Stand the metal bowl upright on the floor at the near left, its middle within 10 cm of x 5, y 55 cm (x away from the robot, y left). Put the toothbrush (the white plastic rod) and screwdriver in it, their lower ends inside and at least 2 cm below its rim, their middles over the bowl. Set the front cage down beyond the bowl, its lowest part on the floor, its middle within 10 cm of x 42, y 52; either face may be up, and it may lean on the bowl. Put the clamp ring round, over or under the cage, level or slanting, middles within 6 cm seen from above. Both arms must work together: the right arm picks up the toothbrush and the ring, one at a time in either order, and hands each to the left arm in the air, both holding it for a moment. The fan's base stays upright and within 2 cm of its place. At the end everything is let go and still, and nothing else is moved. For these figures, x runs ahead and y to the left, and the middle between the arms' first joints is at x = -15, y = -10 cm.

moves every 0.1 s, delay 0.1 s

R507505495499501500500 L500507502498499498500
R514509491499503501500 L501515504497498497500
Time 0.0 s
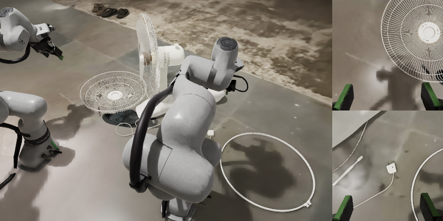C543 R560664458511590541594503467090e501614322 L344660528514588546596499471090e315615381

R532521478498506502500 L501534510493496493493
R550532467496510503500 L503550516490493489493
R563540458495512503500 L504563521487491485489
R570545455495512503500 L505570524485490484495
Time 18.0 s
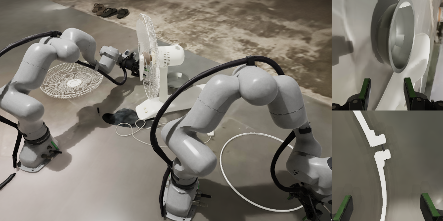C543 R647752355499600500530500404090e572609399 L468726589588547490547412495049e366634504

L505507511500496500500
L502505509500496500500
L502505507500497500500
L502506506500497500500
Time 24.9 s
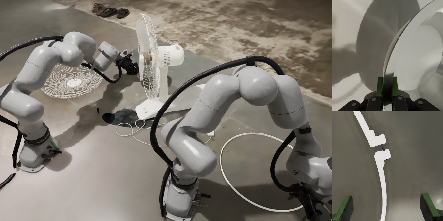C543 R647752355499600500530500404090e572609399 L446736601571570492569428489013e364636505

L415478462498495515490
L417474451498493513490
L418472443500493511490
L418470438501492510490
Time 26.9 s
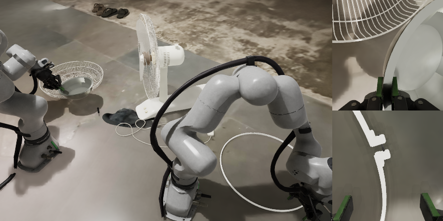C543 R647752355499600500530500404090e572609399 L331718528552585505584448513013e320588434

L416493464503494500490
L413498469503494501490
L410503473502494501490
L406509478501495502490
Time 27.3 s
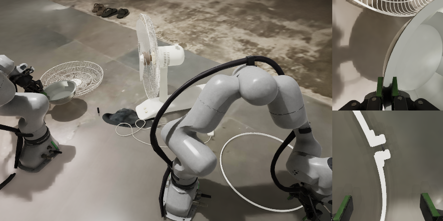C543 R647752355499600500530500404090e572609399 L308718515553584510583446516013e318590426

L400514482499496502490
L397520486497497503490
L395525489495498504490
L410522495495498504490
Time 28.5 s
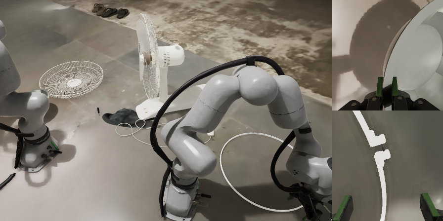C543 R647752355499600500530500404090e572609399 L268729505552584513582446520013e312591457

L488498503
L494500501
hold
hold
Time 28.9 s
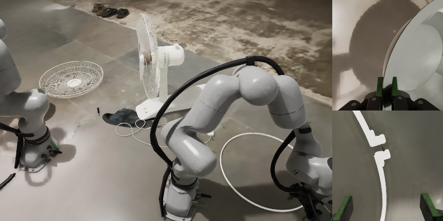C543 R647752355499600500530500404090e572609399 L264728506551585513582448521013e312592459

hold
L502499500
hold
hold
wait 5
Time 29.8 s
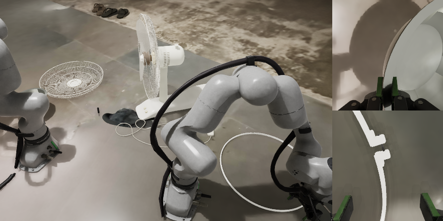C543 R647752355499600500530500404090e572609399 L264728506551585513583448521013e312592459

hold
hold
hold
hold
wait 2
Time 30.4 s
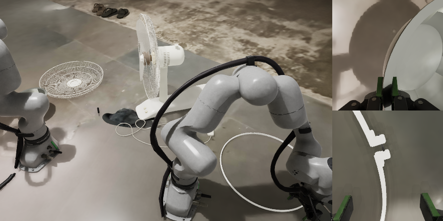C543 R647752355499600500530500404090e572609399 L264727506551585513582447521013e312592459

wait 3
L496504498499500501490
L492507496499501502490
L483516492499502504490
L474525487499503505490
L469534485499503506490
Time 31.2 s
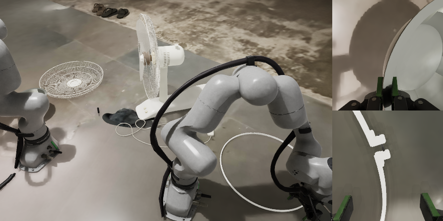C543 R647752355499600500530500404090e572609399 L263728505550585513583448520013e311592460

L466538486499503506490
L473537492498502505490
L480535497498502504490
L486528500498501502490
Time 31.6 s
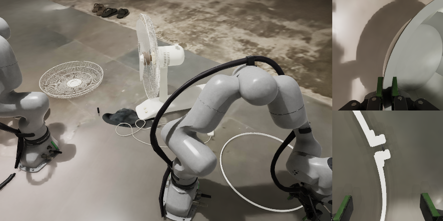C543 R647752355499600500530500404090e572609399 L257736501547587513586451518013e309595467

L489523502
L490517502
L490513502
L491510502
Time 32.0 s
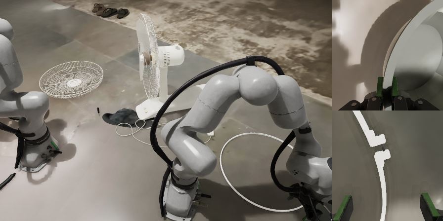C543 R647752355499600500530500404090e572609399 L257741501547588512586452518013e308598473

L491508502
L492508502499500501531
L492508502499500501531
L493507501499500501531
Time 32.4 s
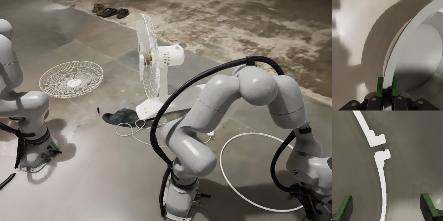C543 R647752355499600500530500404090e572609399 L256741501546588512586452518018e308599474

L495506500499501501523
L498505499499501501513
L499503499
hold
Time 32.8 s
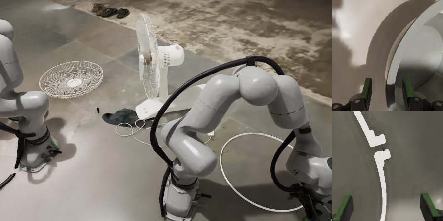C543 R647752355499600500530500404090e572609399 L254743501546588511586453518045e307600476

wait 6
L498492499
L495486498
L488467496
L484449494
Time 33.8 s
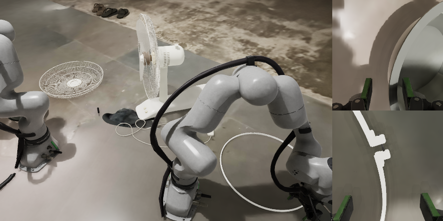C543 R647752355499600500530500404090e572609399 L252742501544589511587454517045e307599474

L497430498
L513418503499498500500
L548434517497497502500
L579453529497497504500
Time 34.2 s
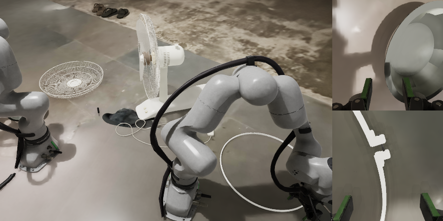C543 R647752355499600500530500404090e572609399 L249723502542590508589457518045e310593459

L603474536496497506500
L612486539496497508500
L612491537496496510500
L607494532495496511500
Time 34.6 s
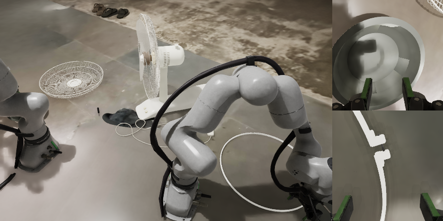C543 R647752355499600500530500404090e572609399 L275717514537593505590463522045e316589437

L603497525495496511500
L601499519494496511500
L599501512494496511508
L598502508494496511508
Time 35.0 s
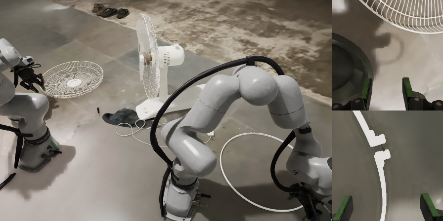C543 R647752355499600500530500404090e572609399 L311715525527596500593474526046e321589428

L598504502494496511516
L599506498494496510510
L601507492495496509518
L602509489495495508510
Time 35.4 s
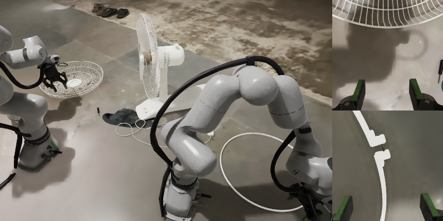C543 R647752355499600500530500404090e572609399 L342715526516599495595486528064e325588429

L602512487494495508519
L602513488494495508510
L591522492494496507516
L580531495494496506507
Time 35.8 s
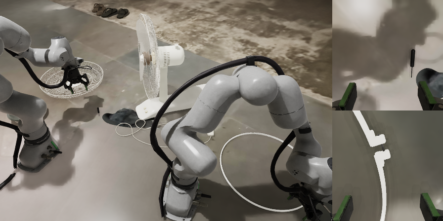C543 R647752355499600500530500404090e572609399 L368717522509599492595494530084e329588433

L556550497495496504506
L537566499495496503500
L520574499496497502500
L512575498496497501500
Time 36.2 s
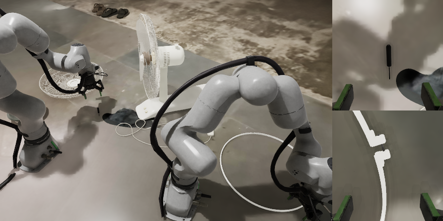C543 R647752355499600500530500404090e572609399 L385729520505599490595498532090e337589448

L509562497497498501500
L508549497498498500500
L509533498
L508522499
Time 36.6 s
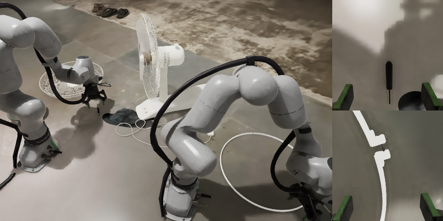C543 R647752355499600500530500404090e572609399 L386748519505599488594500533090e344593464

L508513499
L507507499
L506504499
L506503498
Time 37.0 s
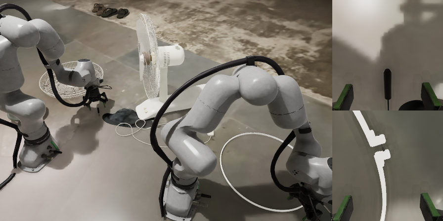C543 R647752355499600500530500404090e572609399 L386751519505599488594499533090e346594468

L505503498
L505503498
L504503498
L503502499
hold
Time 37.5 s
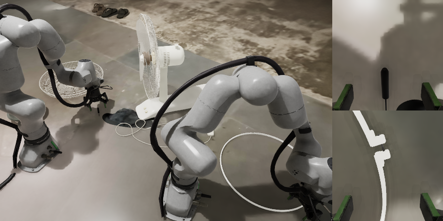C543 R647752355499600500530500404090e572609399 L387751519505599487594499533090e346595468

hold
hold
hold
hold
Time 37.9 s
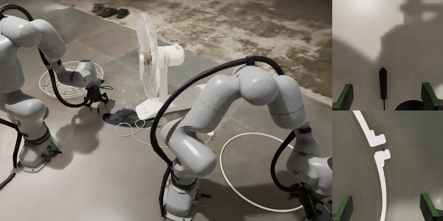C543 R647752355499600500530500404090e572609399 L388752519505599487594499534090e347595469

R502499502500500500469 L496499501500501501469
R504498504500500500469 L494499501500502501469
R504498504500500500460 L494499501500502501460
R503498503500500500462 L495499500500503500462
